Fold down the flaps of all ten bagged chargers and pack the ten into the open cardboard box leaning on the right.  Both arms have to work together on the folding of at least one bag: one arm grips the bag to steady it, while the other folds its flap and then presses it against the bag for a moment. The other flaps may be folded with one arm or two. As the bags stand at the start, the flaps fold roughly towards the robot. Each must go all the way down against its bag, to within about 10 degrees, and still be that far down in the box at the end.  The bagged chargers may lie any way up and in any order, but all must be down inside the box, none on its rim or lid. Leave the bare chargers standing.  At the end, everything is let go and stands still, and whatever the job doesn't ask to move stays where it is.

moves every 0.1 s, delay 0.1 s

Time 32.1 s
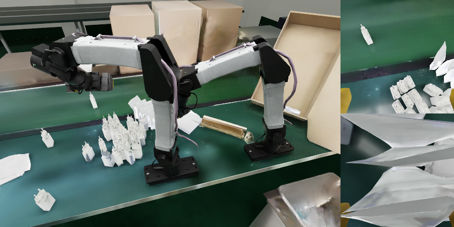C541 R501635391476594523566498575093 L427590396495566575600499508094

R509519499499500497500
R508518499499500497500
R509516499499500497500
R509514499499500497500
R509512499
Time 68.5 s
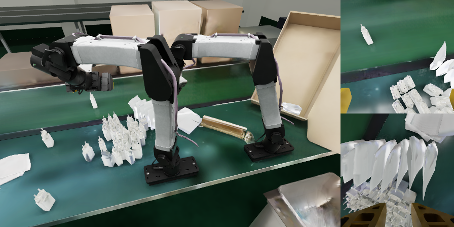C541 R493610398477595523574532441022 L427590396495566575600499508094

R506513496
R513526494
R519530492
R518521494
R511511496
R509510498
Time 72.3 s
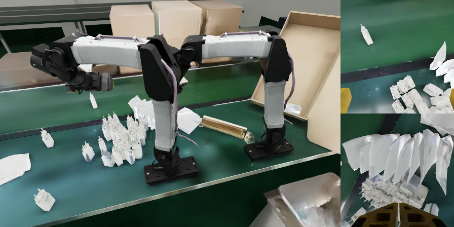C541 R491607398464589528569545444000 L427590396495566575600499508094

R500512504502500496500
R500511504502500496500
R500511504502500496500
R500509503502500496500
R500505502
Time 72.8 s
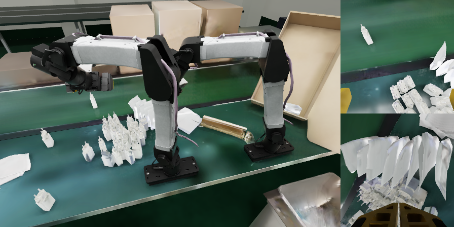C541 R491609399467590529570544444000 L427590396495566575600499508094

R499500502
R499499501
hold
hold
hold
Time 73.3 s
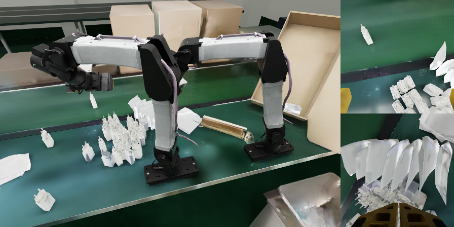C541 R491610399468590530571544445000 L427590396495566575600499508094

R505514497500498500500
R511527495500496500500
R517535493499497498500
R519527491
R512513493499498502500
R509508493499498503500
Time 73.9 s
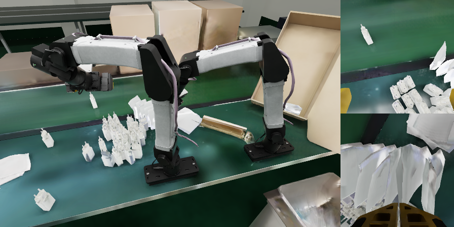C541 R493623399470591530573542446000 L427590396495566575600499508094

R508506493499499503500
R508506493
R508504492
R508502492
R509501491
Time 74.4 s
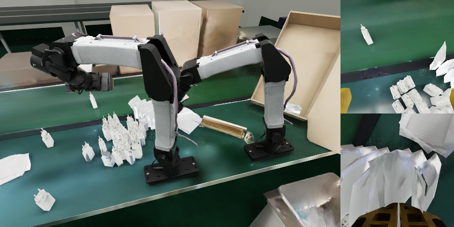C541 R495629399469590530573543447000 L427590396495566575600499508094

R509502490
R510502489
R510500488
R509499490
R507499492
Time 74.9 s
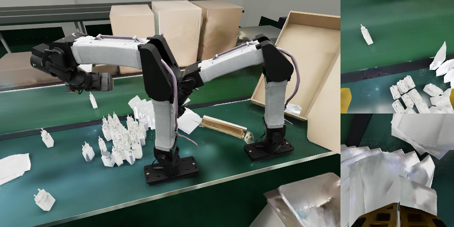C541 R496632397469590529573543447000 L427590396495566575600499508094

R505499494
R506499494
R505500494499500501526
R505502495499500501526
R506507494498500500516
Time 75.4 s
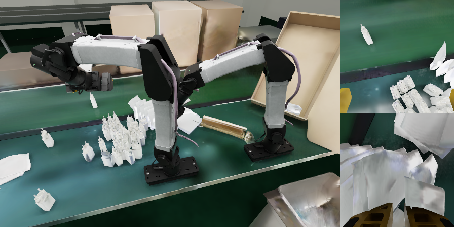C541 R496631397466589531572545448017 L427590396495566575600499508094

R507514493497500499500
R507515493497499498500
R510518492496499496500
R511521491496499495500
R511521491496499495500
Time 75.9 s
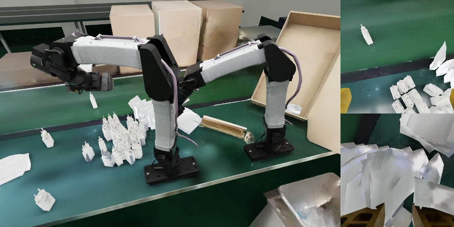C541 R495630398464588531571548448025 L427590396495566575600499508094

R513523490493499492493
R515526489491499489493
R512524489491499490500
R508522489492499493500
R508522489492499494500
R509522489493499494500
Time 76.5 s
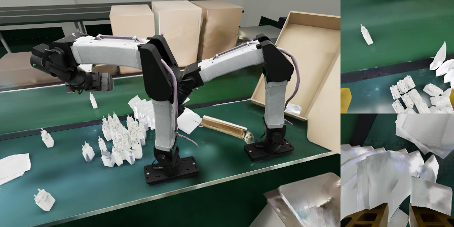C541 R496631398468590531573544448019 L427590396495566575600499508094

R509522489493499494500
R509522489493499495500
R509522489493499495500
R509522489493499494500
R506512492495499497500
R501502496497499501500
R501499496498499501500
R502498494498499501500
R503496493
R504495494
R505495494
R506495493
R506496493498499502510
R506498493498499502510
R507502493498499501505
R507507493
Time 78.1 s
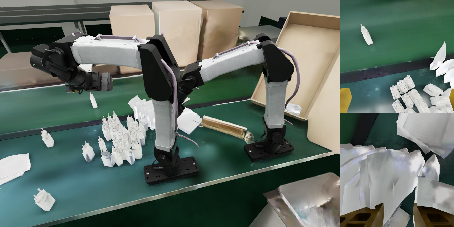C541 R495630398467589531572545448027 L427590396495566575600499508094

R508510493
R509513493497499499500
R511515492496499497500
R512518491495499496500
R513520490494499495500
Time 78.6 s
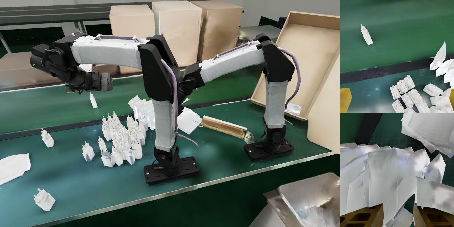C541 R494630398465588532571548448027 L427590396495566575600499508094

R513522490494499494500
R515524489492499492490
R517526487490499489490
R514524488491499491495
R509521489492499493500
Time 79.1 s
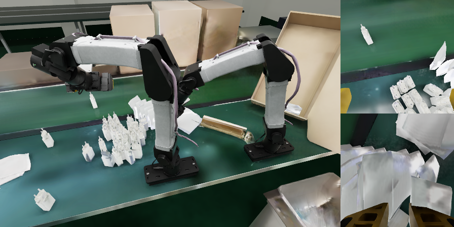C541 R496631398467589531573545448018 L427590396495566575600499508094

R509522489493499494500
R508521489493499495500
R509521489493499495500
R509521489493499495500
R509522489493499495500
R509522489493499495500
R509521490493500495500
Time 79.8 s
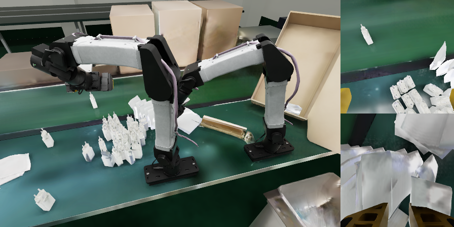C541 R496631398468590530573544447018 L427590396495566575600499508094

R504510494496500499500
R499499498499499503500
R501496497
R503493496
R505491495
R506488495
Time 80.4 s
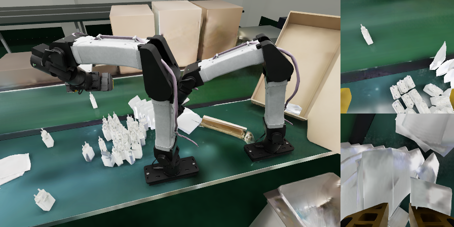C541 R495630397467590529573544447018 L427590396495566575600499508094

R505487496
R504487495
R502487495500500503500
R502487496500500503500
R502487496500500503500
R502487496500500503500
R502487496500500503500
